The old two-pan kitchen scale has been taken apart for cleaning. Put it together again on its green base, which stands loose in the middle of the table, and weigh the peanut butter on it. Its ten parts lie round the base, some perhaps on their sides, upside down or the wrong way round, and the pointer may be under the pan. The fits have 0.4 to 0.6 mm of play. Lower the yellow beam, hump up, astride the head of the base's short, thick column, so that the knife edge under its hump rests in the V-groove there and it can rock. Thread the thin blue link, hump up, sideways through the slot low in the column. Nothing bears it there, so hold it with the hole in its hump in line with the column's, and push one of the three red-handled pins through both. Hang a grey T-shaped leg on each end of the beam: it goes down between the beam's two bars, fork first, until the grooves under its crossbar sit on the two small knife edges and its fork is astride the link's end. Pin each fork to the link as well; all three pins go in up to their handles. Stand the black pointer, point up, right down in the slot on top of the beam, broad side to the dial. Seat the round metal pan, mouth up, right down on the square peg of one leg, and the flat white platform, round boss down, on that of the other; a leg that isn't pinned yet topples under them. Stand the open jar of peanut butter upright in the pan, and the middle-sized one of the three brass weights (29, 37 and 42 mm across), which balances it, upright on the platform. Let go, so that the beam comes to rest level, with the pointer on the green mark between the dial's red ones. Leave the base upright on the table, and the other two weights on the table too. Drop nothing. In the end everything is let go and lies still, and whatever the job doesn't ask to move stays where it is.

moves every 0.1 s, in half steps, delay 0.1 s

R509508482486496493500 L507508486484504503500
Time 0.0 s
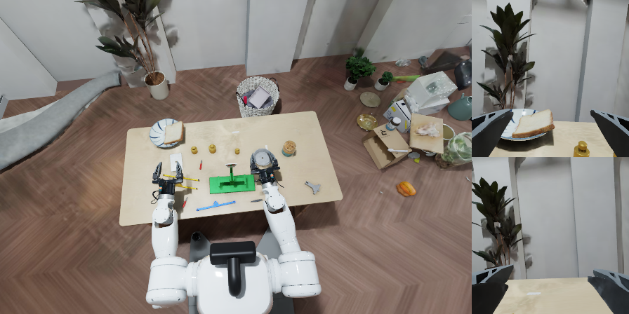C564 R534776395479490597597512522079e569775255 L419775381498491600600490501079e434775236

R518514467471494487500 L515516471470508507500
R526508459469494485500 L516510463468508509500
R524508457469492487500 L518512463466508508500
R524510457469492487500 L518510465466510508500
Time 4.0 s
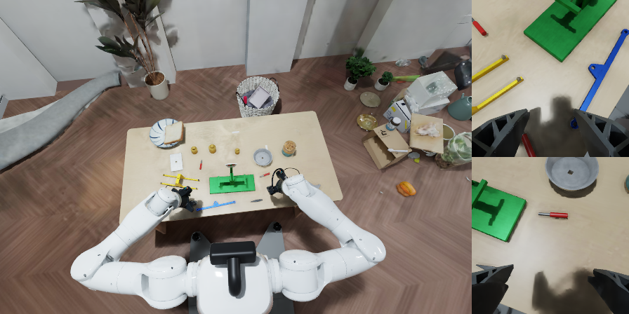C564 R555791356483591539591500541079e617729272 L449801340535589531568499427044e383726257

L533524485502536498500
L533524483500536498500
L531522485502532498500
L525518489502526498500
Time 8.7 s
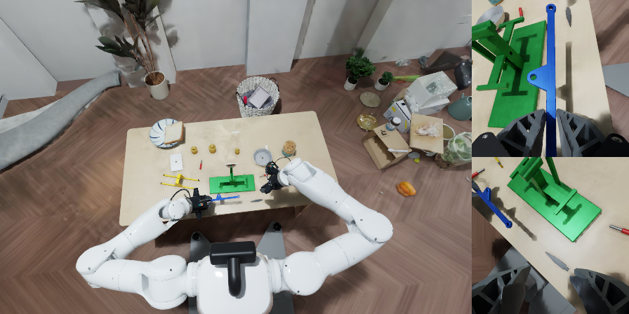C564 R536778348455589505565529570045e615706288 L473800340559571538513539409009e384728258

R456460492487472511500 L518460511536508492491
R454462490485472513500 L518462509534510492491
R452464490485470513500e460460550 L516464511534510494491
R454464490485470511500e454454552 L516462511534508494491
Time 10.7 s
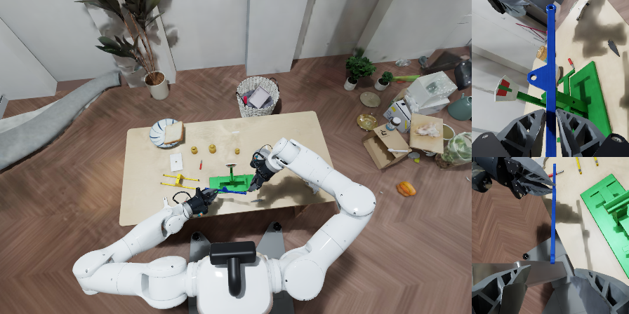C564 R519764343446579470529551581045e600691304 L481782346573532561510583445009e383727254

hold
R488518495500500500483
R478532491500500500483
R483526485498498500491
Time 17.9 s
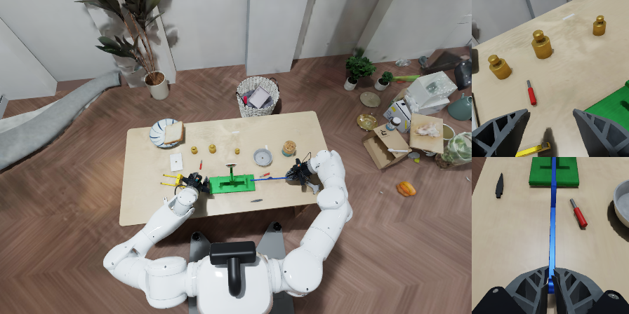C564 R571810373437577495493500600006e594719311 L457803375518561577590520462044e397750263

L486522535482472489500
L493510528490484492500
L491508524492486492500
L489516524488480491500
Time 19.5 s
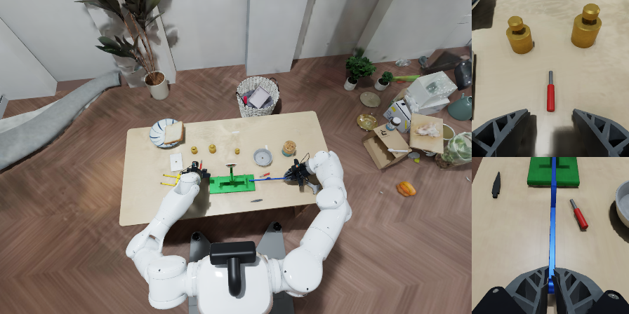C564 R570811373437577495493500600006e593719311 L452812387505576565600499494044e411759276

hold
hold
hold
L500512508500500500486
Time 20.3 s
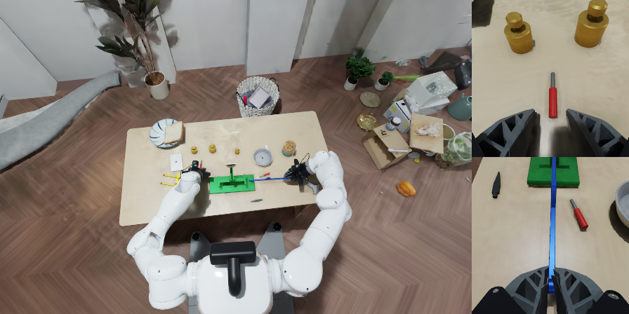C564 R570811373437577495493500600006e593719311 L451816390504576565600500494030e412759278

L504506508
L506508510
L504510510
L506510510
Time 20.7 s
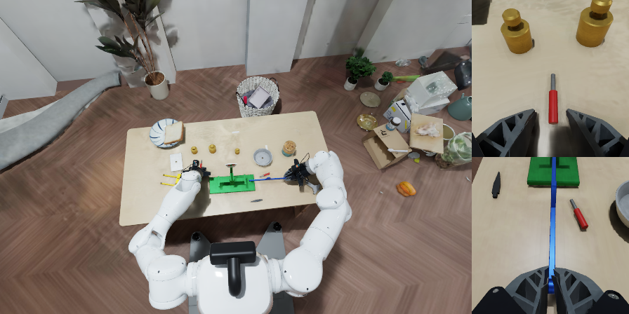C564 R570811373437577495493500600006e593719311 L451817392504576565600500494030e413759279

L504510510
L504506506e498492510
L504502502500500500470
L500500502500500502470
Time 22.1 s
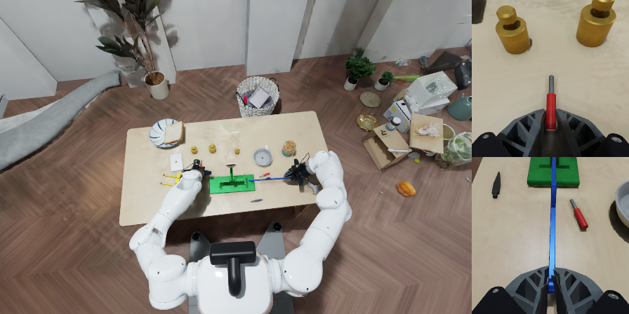C564 R569811373438578496493500600006e593718311 L452818393504576565600500494009e414758281

R444494493500496494495 L509458478
R460494496502496498495 L516482467502500500492
R468500497500500496495 L523496445502498500492
R462500494500500496495 L531498431
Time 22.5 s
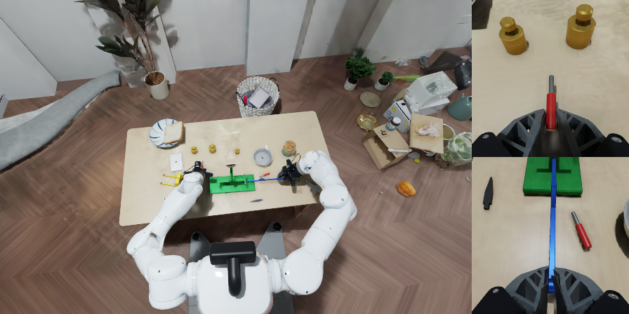C564 R560812372442581496493500600006e595712311 L456812386503576565600501495009e412759277

R474498497 L518498455500498500492
R480498497 L518496457
R480502499 L524494447502496500492
R474502497 L533496433
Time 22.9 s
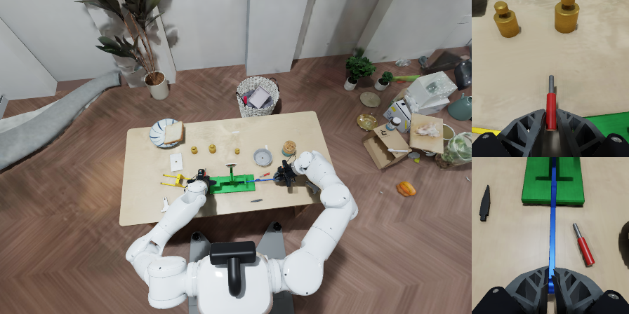C564 R555812372443582497493499600006e595710311 L460812375502575566600501497009e411761270

R482500497 L520500455
R492500500 L520498457502500498492
L523496445
L535498432500498500491
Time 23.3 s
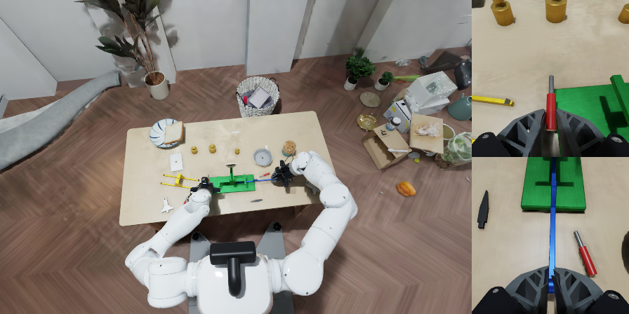C564 R552812371443582496493500600006e594710311 L465811365501574567600500498009e411763264

L522500455
L530498459
L532494449502496500491
L545494438
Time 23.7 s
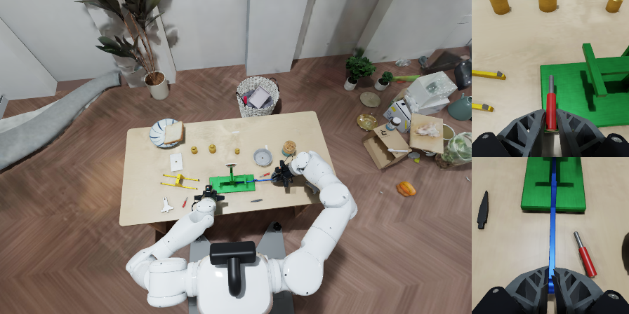C564 R552812371443582496493500600006e594710311 L471810355500574567600501500009e412765259

L532498459
L537496470502498500491
L550492468504494500491
L568494457502496498491e563534473
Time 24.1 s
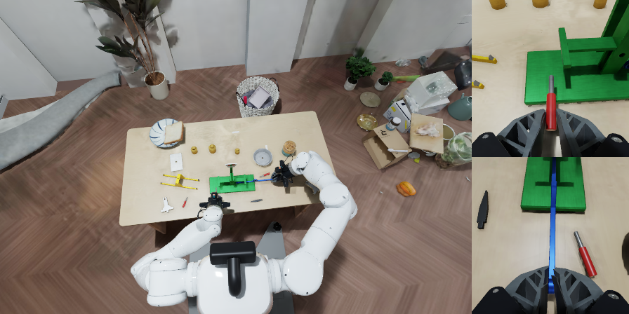C564 R552812371443582496493500600006e594710311 L478809346498573568600501502009e417769255

L541496474e545524472
L542498496500498498491
L543492518502494500491
L549492518502496500491
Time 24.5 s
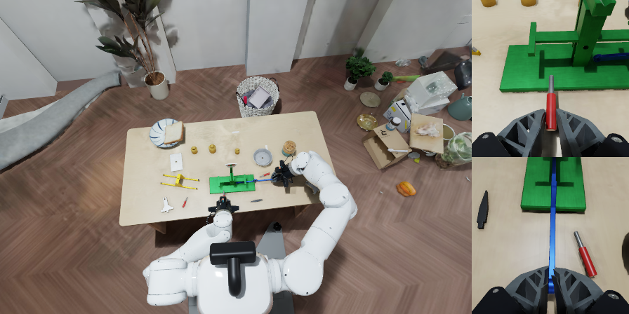C564 R552812371443582496493500600006e594710311 L489808343496572569600500505009e428774253

L539494516e562516493
L528496511502498502491e557514483
L516504511
L509506516
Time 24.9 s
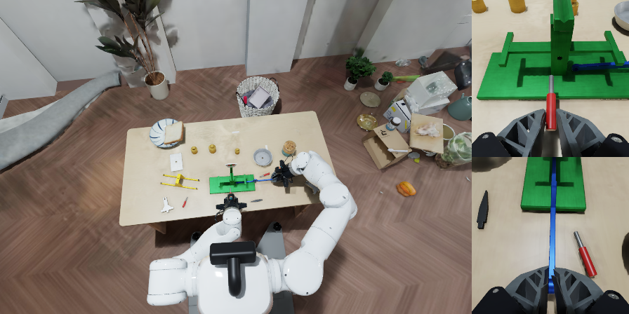C564 R552812371443582496493500600006e594710311 L496807346495571570600500507009e439777253

L505502520
L505500518502498500491e531504487
L505500516e535506482
L506508508
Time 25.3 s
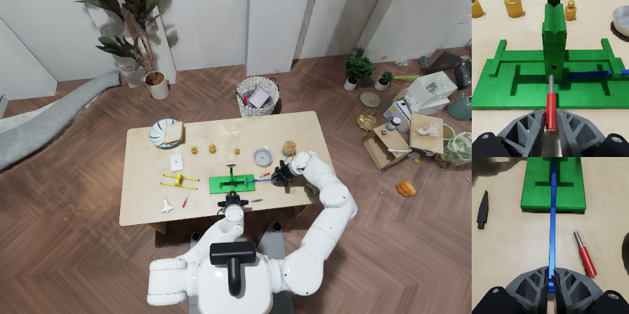C564 R552812371443582496493500600006e594710311 L498807350494570571600500508009e443777254

L501504512
L502500510
L500500506e514502491
Le513502489
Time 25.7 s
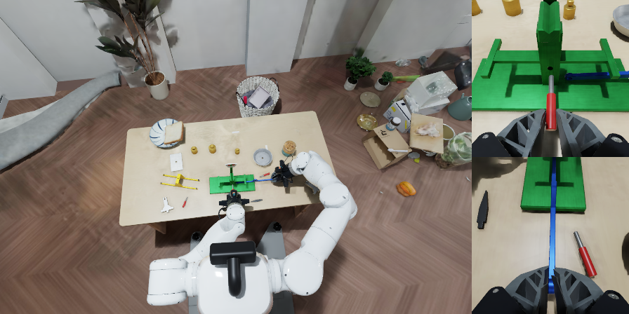C564 R552812371443582496493500600006e594710311 L499807351494571571600500508009e446778253

L498504500
hold
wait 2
R494500500
R490500500498500500495
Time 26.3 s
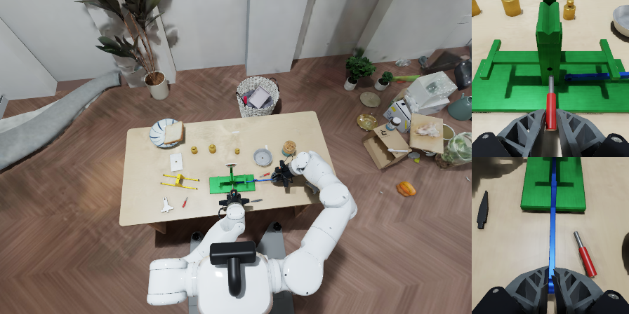C564 R552812371443582496493500600006e594710311 L499807352494571570600500508009e448778252

R484498499
R486500499
R486500497
R484498497
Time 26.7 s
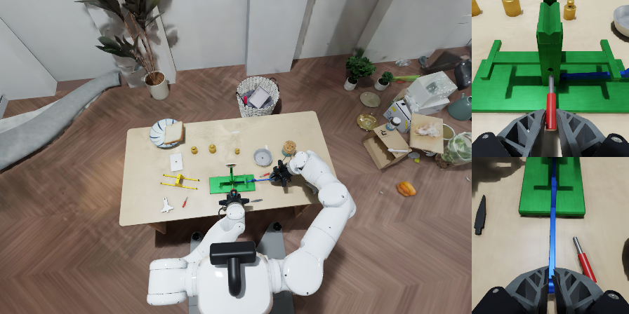C564 R550812371443582496493500600006e593710312 L499807352494571570600500508009e448778252

R488498497
R494498500
hold
hold
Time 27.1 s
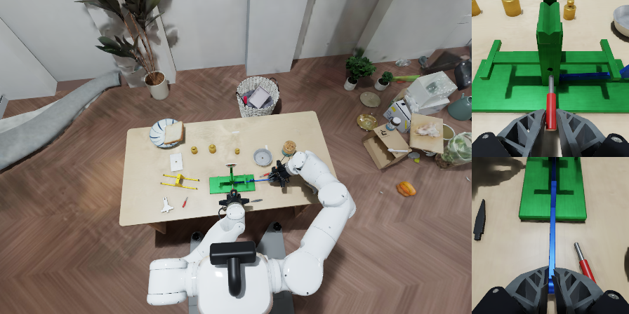C564 R548812371443582496493500600006e593710312 L499807352494571570600500508009e448778252

R476500499500498502495
R452502496500498504495
R436504493500500506495
R438506491498500508495
R438506491498498508495
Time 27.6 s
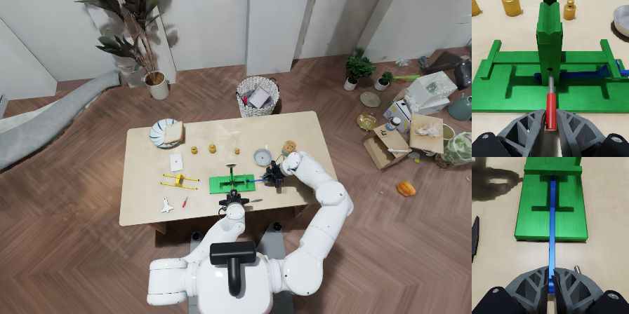C564 R539812371441580496493500600006e591711314 L499807352494571570600500508009e448778252

R444506493
R464504494500500504495
R468502495e498512500
R470504495498500504495
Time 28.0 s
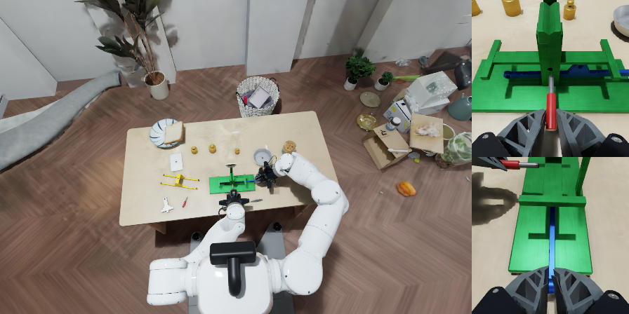C564 R529813370438578495493500600006e588712315 L499807352494571570600500508009e448778252

R468502495
R476504495
R480500497
R482496497
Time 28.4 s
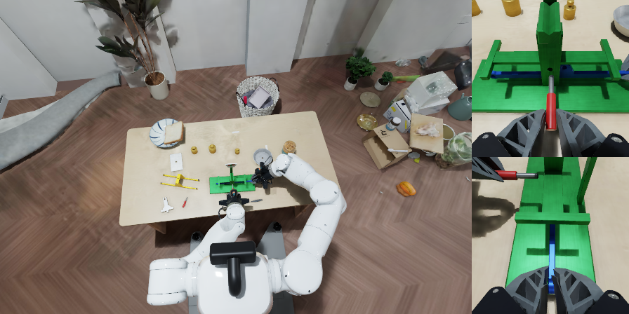C564 R524814369437577495493501600006e587714316 L499807352494571570600500508009e448778252

R486496497
R486496497
R484494497
R484494497
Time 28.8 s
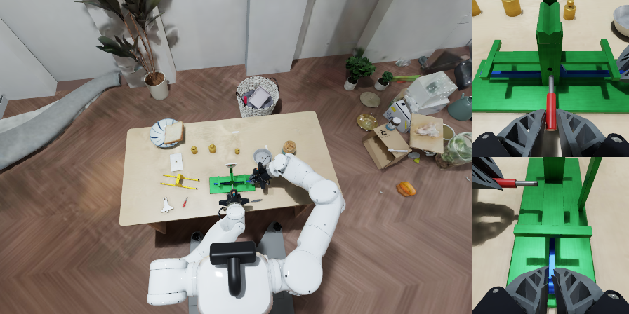C564 R521813369437577495493501600006e586713316 L499807352494571570600500508009e448778252

R490496500
R496498500
hold
hold
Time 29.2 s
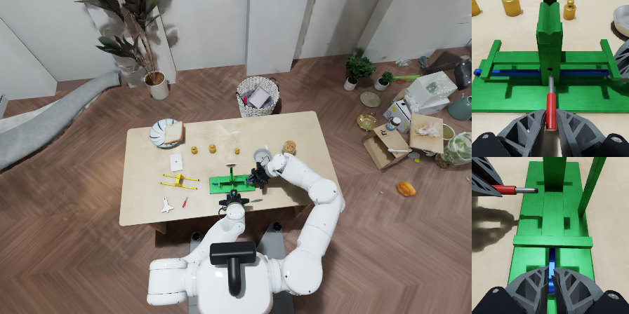C564 R520813369437577494493501600006e586713316 L499807352494571570600500508009e448778252

hold
L498498504502500500509
L496498510
L496498508
L496500504
hold
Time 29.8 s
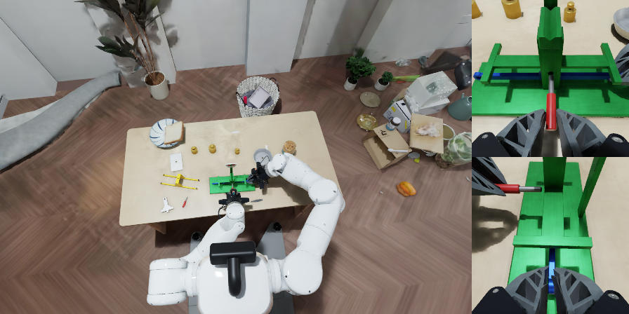C564 R520813369437577494493501600006e586713316 L499807353494570571600500508010e448778253

hold
R502500500502500502495 L498500502
L498500504
R504502500 L498500508
L498500510
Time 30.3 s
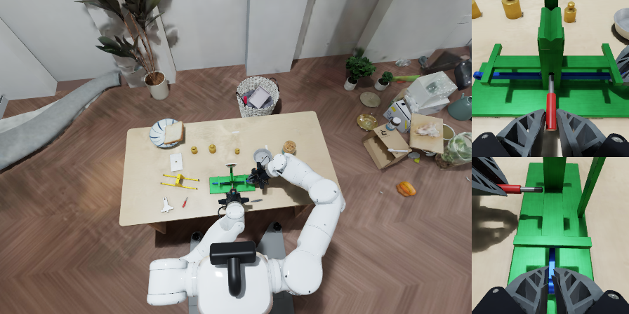C564 R520812369436577495493501600006e586713316 L498807353494570571600500508010e448778253

L499500512
L499500512e512500499
L499498512e514500497
R502500500 L500498508
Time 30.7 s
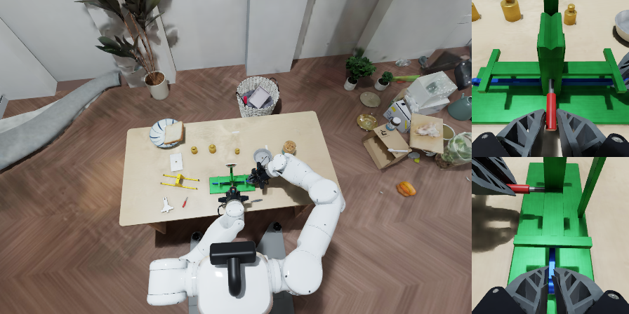C564 R520812369436577495493500600006e586713316 L498807355494570571600500508010e448778254

R500500500 L500498506
R498500500 L500498504
R498502500 L500496504
R500502500 L500496506
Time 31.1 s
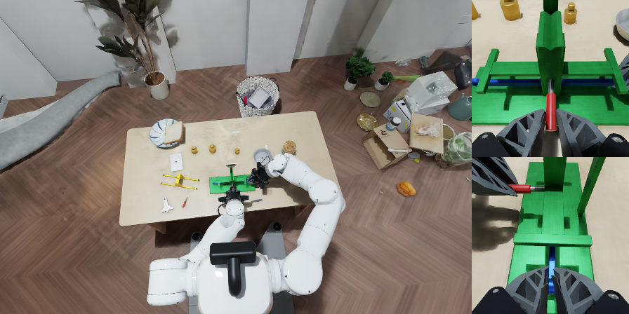C564 R520813369436577495493500600006e587713316 L498807356494570571600501508010e449778254

R502500500 L500496504
L500498502
L500498502
R500498500 L500498504
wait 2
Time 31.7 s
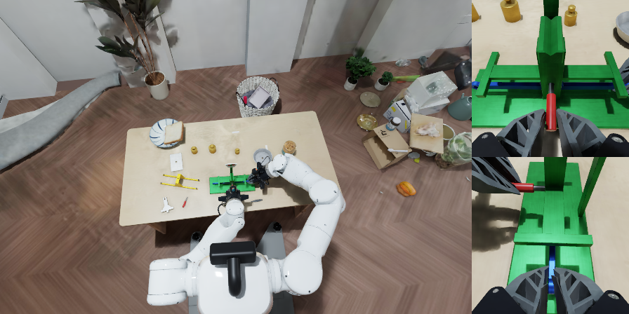C564 R520813369436577495493500600006e587713316 L498807357494570571600500508010e450778254

hold
hold
R500500500500500500517 L500500504
R500500500500500500517 L500500508
R500500500500500500512 L500502508
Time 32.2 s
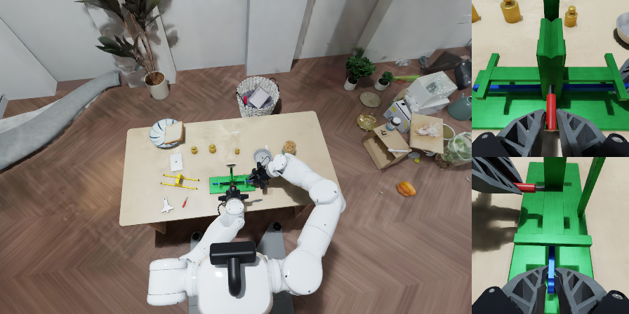C564 R520812369436577495493500600015e587713316 L498807357494570571600500508010e450778255

L500502508
L500502508
L500502510
L500502510
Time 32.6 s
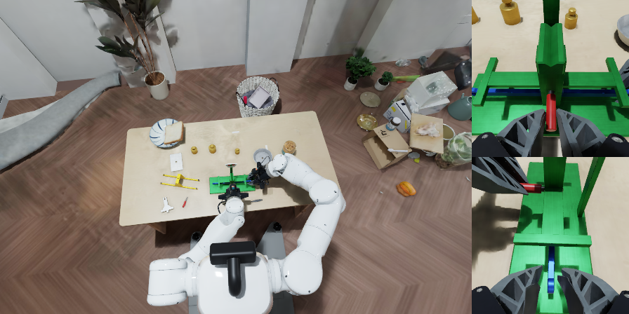C564 R520812369436577495493500600021e587713316 L498807359494570571600500508010e450778256

L500502508
L500502504
L498500504
hold
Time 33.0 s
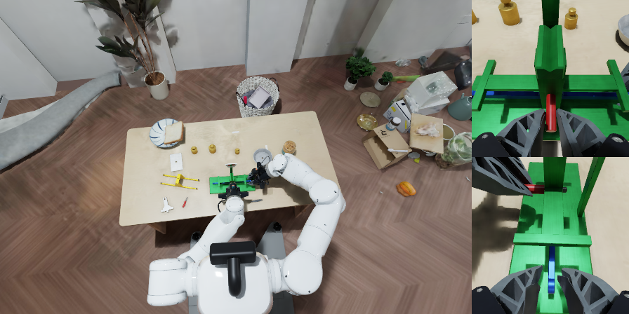C564 R520812369436577495493500600021e587713316 L498807360494570571600500508010e450777257

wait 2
L500500502500500500516
L500500502500500500516
L500502498500502500509
hold
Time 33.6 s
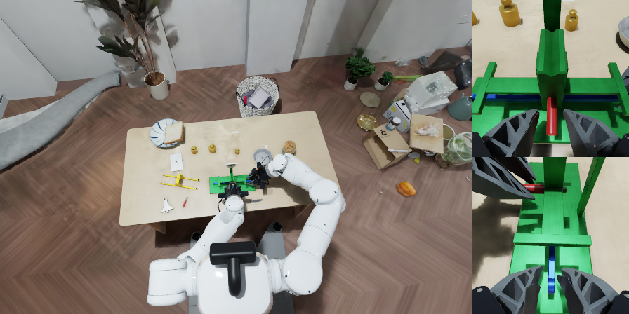C564 R520812369436577495493500600021e587713316 L498807361494570571600500508025e450777257

hold
hold
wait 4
R520478501 L501478480
R540454502500502500500 L500456458
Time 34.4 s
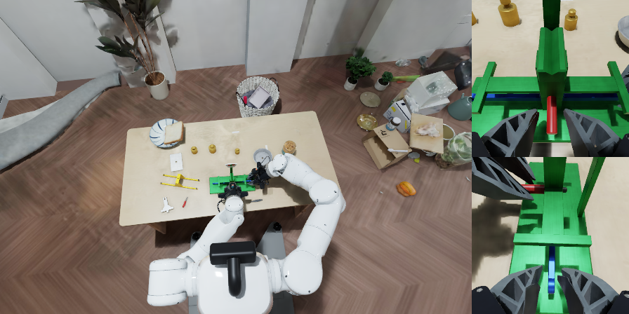C564 R521812369436577495492500600021e588712316 L498806360494570571600501507025e449777257

R550454508500514498500 L475452473496502498519
R546466506500524496500 L452458494494504498519
R538474502500524498500 L436462509496500500510
R534476500498522498500 L433476511496502500500
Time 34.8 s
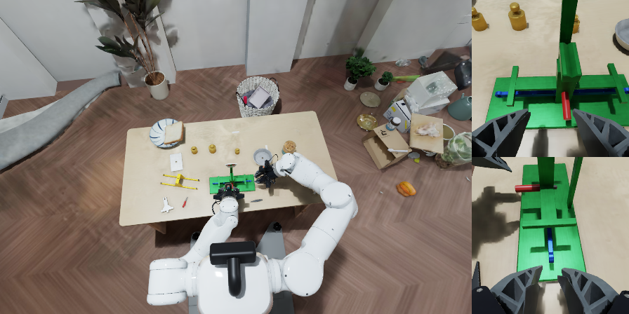C564 R530805369437578502504501600021e595707311 L492798355497573569600500504043e448778253

R534478502498524498500 L427484513496504502500
R534478502500524498500 L423488514494504502500
R534480500500524496500 L425490515494504500500e427486525
R534480500498524496500 L419488518496502502500e407478530
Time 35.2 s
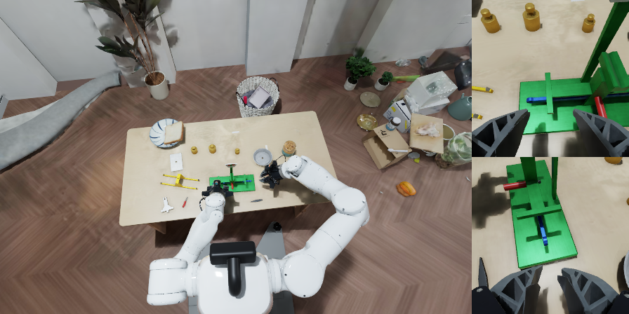C564 R537801369440579511521502598021e603704304 L479796357500576565600500500044e440777254

R532480501498524498500 L417488520496502504500
R534480504500524498500e532502461 L421488520496504502500
R534480500500524498500e532504459 L421492518496504502500e411458518
R532480501500524498500 L419492518496504502500
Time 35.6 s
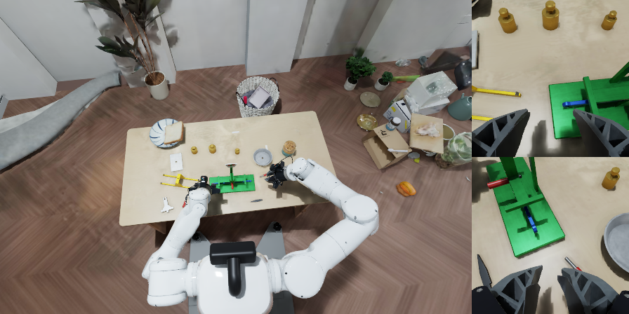C564 R544798369445581521538502592021e609703297 L464795359503579561600500495044e423771258

R530480499498524498500 L421496518494504502500
R530476501500524498500 L421498516494502502500e423444510
R532478503500524496500 L421496516496504502500
R532478503500524496500 L423500516494504502500
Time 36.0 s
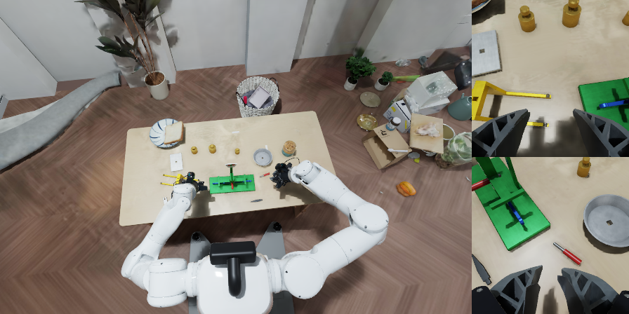C564 R551795369452583529554502584021e614702290 L449795362505582557600500491044e407761260

R532478501500524498500 L421504516494504504500e440438505
R530480501500522498500 L427502515496504504500e446438506
R518486501500514498500 L451502510
R514486503500512500500 L464508508496500500500
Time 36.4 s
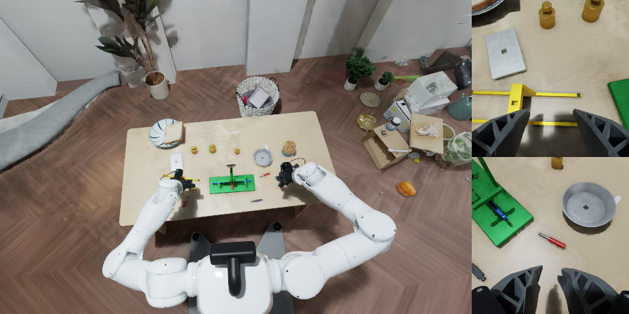C564 R557792369459584536567501574021e617702284 L436795364506584553599500487044e396750260

R516488503500512500500 L468512507e472458507
R516488503500512498500 L462512508498500502500e468452507
R512490501500510498500 L470510505
R508490502500506500500 L478508505498502502500
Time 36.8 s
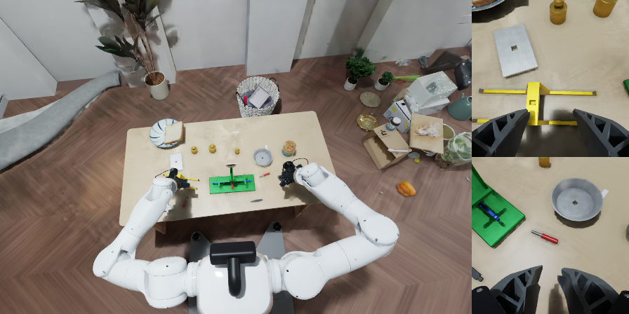C564 R561790369463585539573501568021e618702282 L430798365507586551599500486044e391743261

R508494502500506500500 L482506505
R508494502 L484504505e482464509
R508494500500504500500 L484504505e479458511
R508492500500506498500 L482504505498502502500
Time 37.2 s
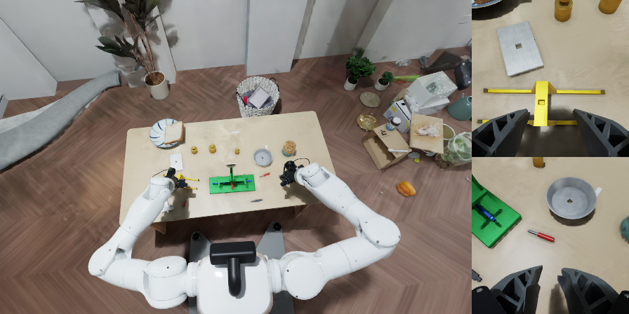C564 R562789369465585540576501566021e618703280 L426799366507586550599500485044e389738262

R506492502500506498500 L486504503
R502494502 L490502504
R502496502 L494500504e496488504
Le496490504
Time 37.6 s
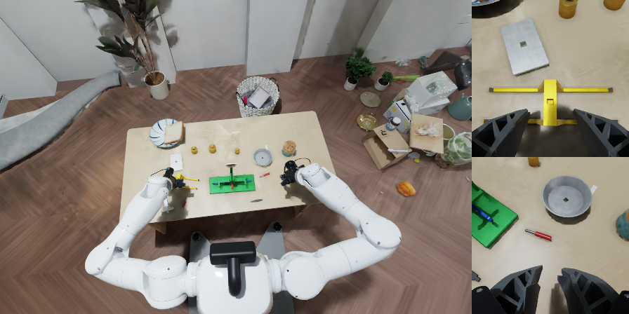C564 R563788369466585540577500564021e619703280 L425800366508587549599500484044e388736262

L498498502
hold
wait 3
L500512510
L501522514
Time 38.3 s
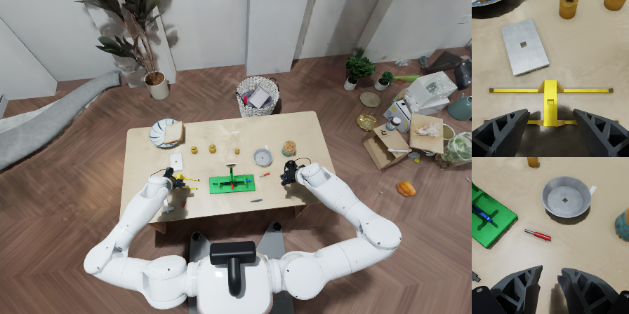C564 R563788369467585541577500564021e619703279 L424800367508586550599500485044e387735263

L505526512
L504522510e501496516
L502514506e497486512
L498510504
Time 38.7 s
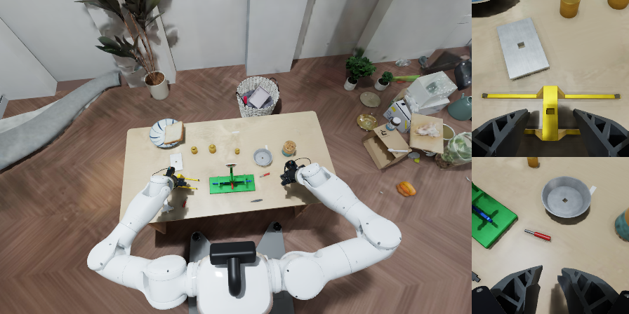C564 R563788369467585541577500564021e619703279 L425804369508586550599500485044e388736265

L500512506
L504514506
L506514506
L504514508e499492514
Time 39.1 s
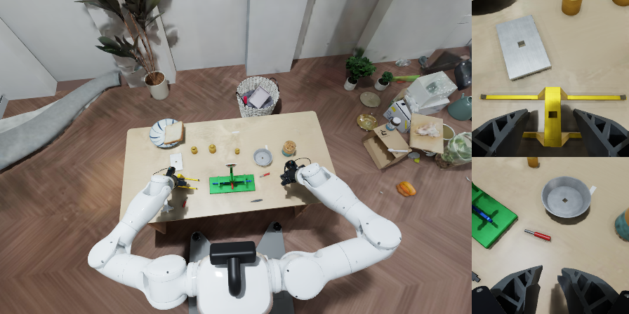C564 R563788369467585541577500564021e619703279 L424807370507586550599500485044e389736267

L502510504e497486512
L498504500500500500460
L500502500500500500460
L500502498498500500471
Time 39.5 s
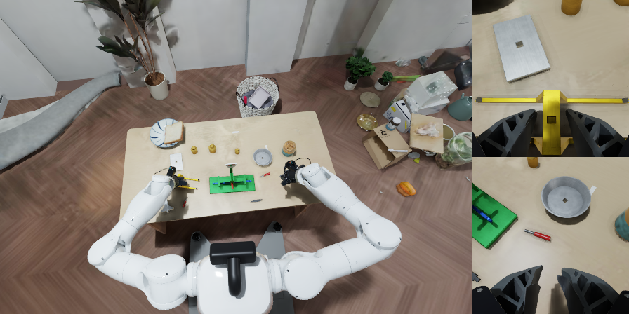C564 R563788369467585541577500564021e619703279 L425808371508586550599500485023e389735268

L500502498498500500485
L500502500500500500485
L502502500500500500485
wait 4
L506466496
L510430494500498500490
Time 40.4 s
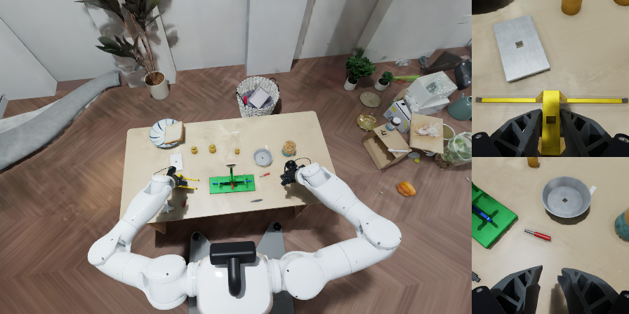C564 R563788369467585541577500564021e619703279 L425807371508587549599500485016e388734268

L526398497504492500490
L543390490504490500490
L565394487504492500490
L571400489506490500490e506486534
